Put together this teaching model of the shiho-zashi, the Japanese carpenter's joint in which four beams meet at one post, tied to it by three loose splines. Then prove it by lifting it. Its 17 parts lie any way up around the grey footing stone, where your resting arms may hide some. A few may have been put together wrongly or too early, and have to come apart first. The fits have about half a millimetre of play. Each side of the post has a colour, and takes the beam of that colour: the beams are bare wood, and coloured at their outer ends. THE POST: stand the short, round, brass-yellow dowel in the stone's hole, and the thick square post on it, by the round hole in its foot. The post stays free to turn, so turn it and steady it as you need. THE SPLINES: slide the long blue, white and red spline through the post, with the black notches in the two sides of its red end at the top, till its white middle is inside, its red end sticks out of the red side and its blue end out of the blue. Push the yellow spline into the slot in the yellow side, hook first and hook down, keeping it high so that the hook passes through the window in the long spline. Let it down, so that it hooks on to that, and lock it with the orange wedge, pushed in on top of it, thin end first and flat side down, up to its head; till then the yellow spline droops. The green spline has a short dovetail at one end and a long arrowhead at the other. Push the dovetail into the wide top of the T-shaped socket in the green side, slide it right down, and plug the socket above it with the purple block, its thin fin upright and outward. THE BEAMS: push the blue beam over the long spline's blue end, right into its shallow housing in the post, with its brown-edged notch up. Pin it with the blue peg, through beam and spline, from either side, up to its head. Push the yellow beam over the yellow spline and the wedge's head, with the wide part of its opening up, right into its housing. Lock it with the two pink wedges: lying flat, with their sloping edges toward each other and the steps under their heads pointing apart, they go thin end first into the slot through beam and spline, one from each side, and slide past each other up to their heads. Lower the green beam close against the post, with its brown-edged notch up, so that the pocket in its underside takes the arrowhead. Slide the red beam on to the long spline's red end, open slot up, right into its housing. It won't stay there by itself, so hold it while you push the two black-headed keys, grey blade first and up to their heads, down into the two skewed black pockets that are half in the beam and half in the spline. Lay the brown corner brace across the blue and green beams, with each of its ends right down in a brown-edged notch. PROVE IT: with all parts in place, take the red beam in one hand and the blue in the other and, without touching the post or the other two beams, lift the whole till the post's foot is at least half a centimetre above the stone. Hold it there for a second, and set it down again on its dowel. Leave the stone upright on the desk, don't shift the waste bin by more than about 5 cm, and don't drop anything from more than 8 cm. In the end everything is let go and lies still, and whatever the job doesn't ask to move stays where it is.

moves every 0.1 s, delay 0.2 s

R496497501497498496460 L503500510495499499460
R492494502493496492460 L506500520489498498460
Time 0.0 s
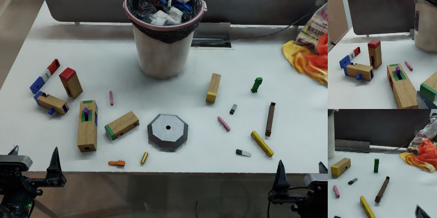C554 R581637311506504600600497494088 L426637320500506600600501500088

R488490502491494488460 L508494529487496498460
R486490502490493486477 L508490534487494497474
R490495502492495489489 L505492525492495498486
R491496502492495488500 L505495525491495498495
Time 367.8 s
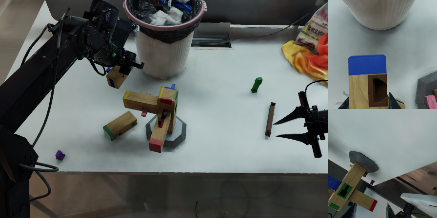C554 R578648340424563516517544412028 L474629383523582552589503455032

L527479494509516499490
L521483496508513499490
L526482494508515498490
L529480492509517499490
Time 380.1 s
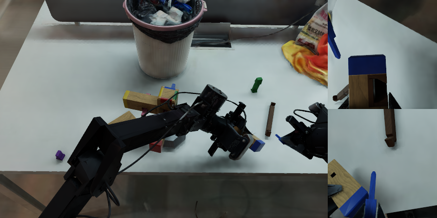C554 R585653335468582547574552457010 L564662341585552495454570445032

R515512508517494482490 L496490507484485501490
R515512509517494482490 L495492506483485501490
R515512509518494481490 L495491507484484501490
R515511509518495481490 L495490507484484500490
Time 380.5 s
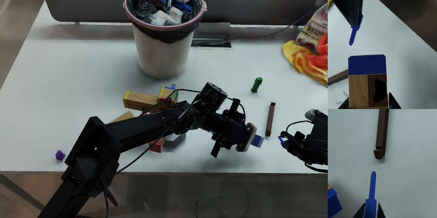C554 R588659335480578559586542473010 L563661342584554498464554424032

R516510508518495481490 L495491507484484500490
R516509508519495481490 L494492506483484500490
R515509507519495481490 L494492506483484500490
R514509506518495482490 L494491507484485500490
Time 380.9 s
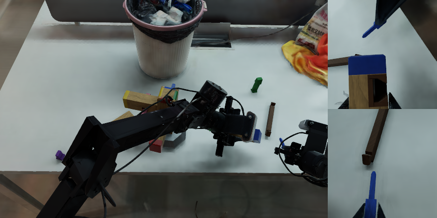C554 R592666335490570571595527487010 L562659344583556502479536409032

R512502506513497487490 L496492505490490500490
R511499505512498488490 L496492506491490500490
R509501503512497488490 L496490506491489499490
R507502502509498491490 L497489506494491499490
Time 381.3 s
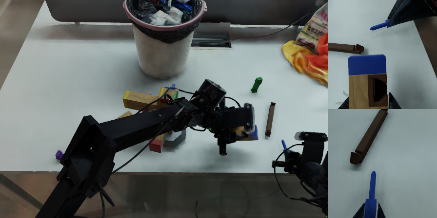C554 R595670335496559581599512496010 L560659345581558504493517402032

R505499504507499494490 L498490505497494499490
R504500504505500496490 L498493504498495499490
R503504502503501497490 L498493504498495499490
R503505502503501498490 L499492504499496499490
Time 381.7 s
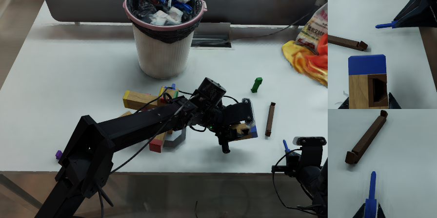C554 R596672335498553585600503500010 L559658345581559506502509400032

R504505502503501498490 L499491505499496499490
R504502502503501498490 L499491504500497499490
R503498502503501498490 L499491504
R503497502503501498490 L499491504
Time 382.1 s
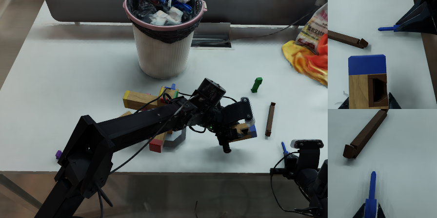C554 R596675335498553585600502500010 L559659345580559507505504400032

R503498502 L499492504
R503498502 L499492504
R503498501 L500494503
R503498501 L500496502
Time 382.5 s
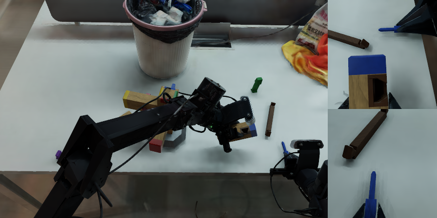C554 R597675335499552586600501501010 L559658346580559508506504400032

R502499501 L500498501
hold
hold
hold
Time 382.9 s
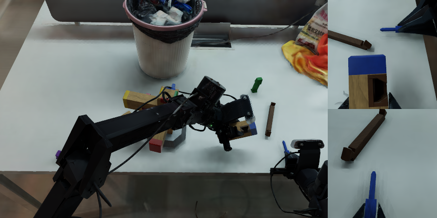C554 R597675336500551586600500500010 L559657346580559509507505400032

hold
R500503500
R500506500
R500505500
R500505500
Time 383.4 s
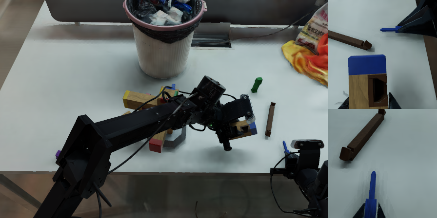C554 R597675336500551586600500500010 L559657346580559509507505400032

R500506500
R500505500
hold
R500502499
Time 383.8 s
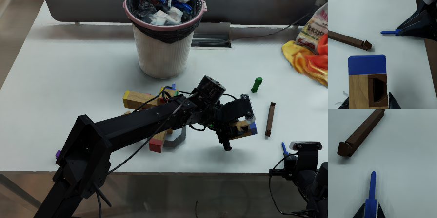C554 R597677336500550586600500500010 L559657346580559509507505400032

R499502499
R499502499
R500502499
R500502499
R499502499
R499502499
R500502499
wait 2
R500502499
hold
R500501499
R500500500
R500500500500500500528
R500500500500500500528
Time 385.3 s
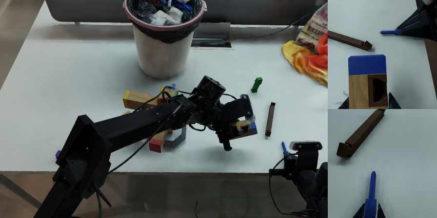C554 R597677336500550587600500500010 L559656346580559509507505400032

R500499500501500500521
hold
R499498500
hold
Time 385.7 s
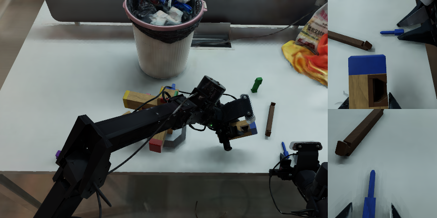C554 R598678336501550586600500499036 L559656346580559509507505400032

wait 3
R499488492
R499477484501499502500
R494476489501499509500
R487483497500498516500
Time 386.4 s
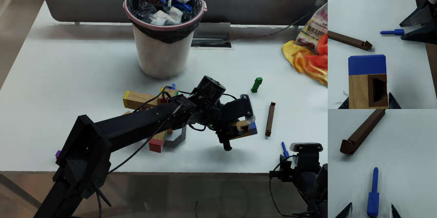C554 R597675333500550586600501500036 L559656346580559509507505400032

R483488501499498521500
R484485504500499522500
R484485505500499521522
R484484505500499521522
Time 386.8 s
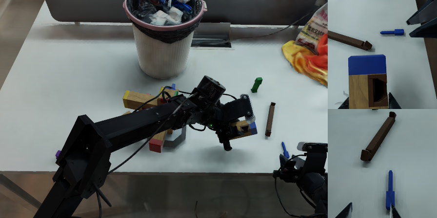C554 R592670331488549586598520502036 L559656346580559509507505400032

R484484505500499521513
R483484505501499522500
R483484506501498522500
R484482506502498521500
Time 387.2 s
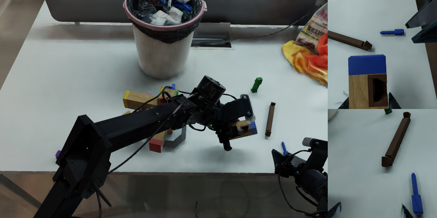C554 R586666332475545586589545502058 L559656346580559509507505400032

R484482506502498521500
R484481507502499521500
R483482506501498521500
R484482506501498521500
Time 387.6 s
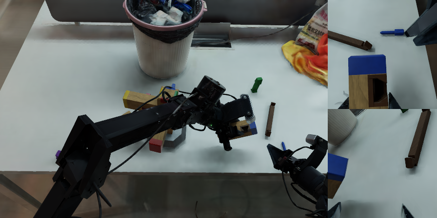C554 R580662333462536585573568504058 L559656346580559509507505400032

R484483505501498520500
R484482504502499520500
R487483504502499517500
R490484504503499514500
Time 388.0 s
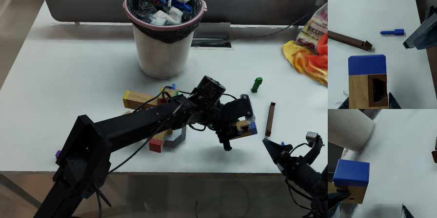C554 R574658335452526584552585504058 L559656346580559509507505400032

R495488504503500507500
R498492503503500503500
R501494502
R501495502
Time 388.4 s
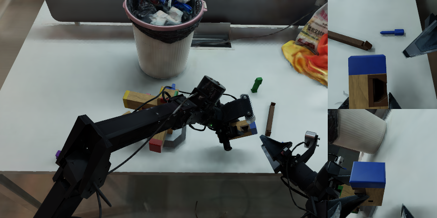C554 R570655335448518584539592505058 L559656346580559509507505400032

R501495502
R501495502
R501496502
R501497502
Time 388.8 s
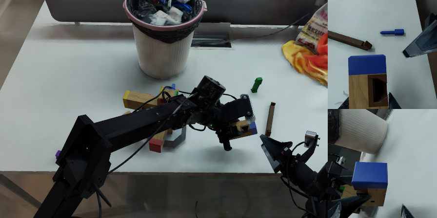C554 R570654335448516584538592506058 L559656346580559509507505400032

R501498502
hold
hold
hold
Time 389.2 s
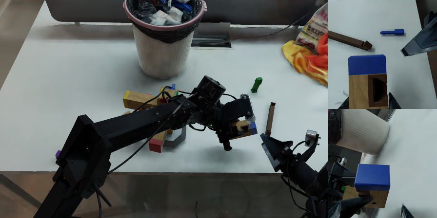C554 R570653336448516584538592507058 L559656346580559509507505400032

R495501507
R491501513
R492501511500499499500
R494501510
R494504509
R493505509
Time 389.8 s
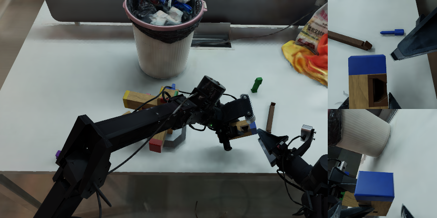C554 R568653340448515584539592508058 L559656346580559509507505400032

R495504507
R496502506
R496502505
R495503506
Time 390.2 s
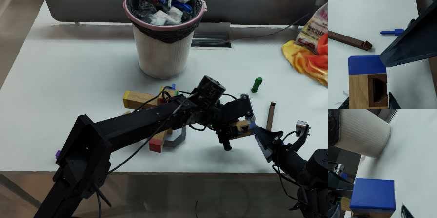C554 R567654343448515584539592508058 L559656346580559509507505400032

R495504506
R497503504
R499502501
R499502500
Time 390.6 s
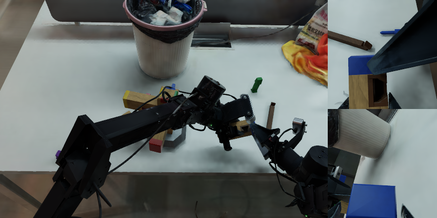C554 R565654345448516584540592508058 L559656346580559509507505400032

R499502500
R499502500500500500471
R499502499500500500471
R499501499500500500483
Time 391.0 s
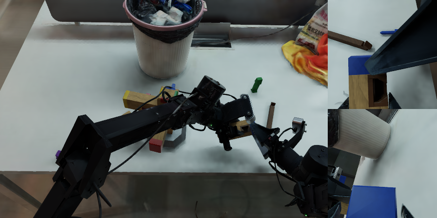C554 R565654346448516584540592508053 L559656346580559509507505400032

R499500499500500500487
R499500499500500500487
R499500499500500500487
hold
hold
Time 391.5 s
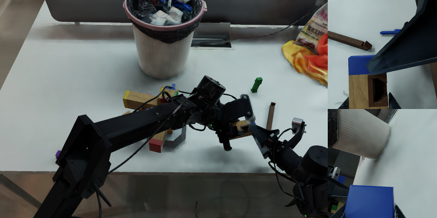C554 R565655346448516584540592507044 L559656346580559509507505400032

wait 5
L500500500
L500500500500500500528
L500500500500500500528
L500500499500500500520
R502498502
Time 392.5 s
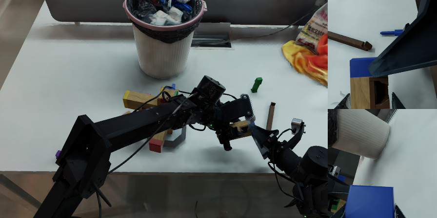C554 R565655345448516584539592507044 L559656347581558509507506400047

R502498502 L499502498
R502499502 L499503499
R502499501 L500502499
hold
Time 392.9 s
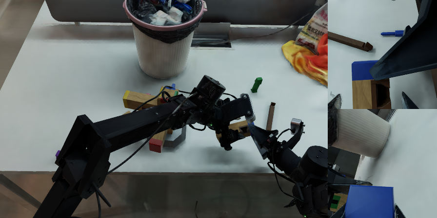C554 R564655345448516584539592507044 L559656347581558509507506400058

hold
L491490498
L483478496
L478468494500495499514
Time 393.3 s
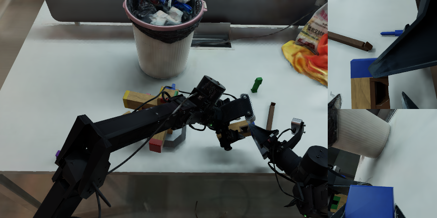C554 R565655345448516584539592507044 L558656346581559509507505400058

L478465494500491498514
L483475498500490499509
L486475496500487498500
L485473494500483498500
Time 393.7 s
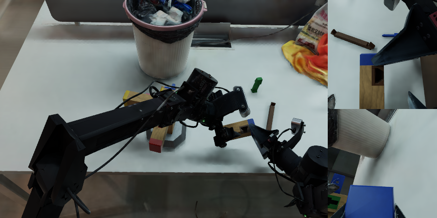C554 R565655345448516584539592507044 L551644344580558514514506401071

L490478496500486497500
R497495508499498504490 L489476499500485496500
R495491515498497507490 L483478499499482497500
R491488522495494512490 L478475499500479497500
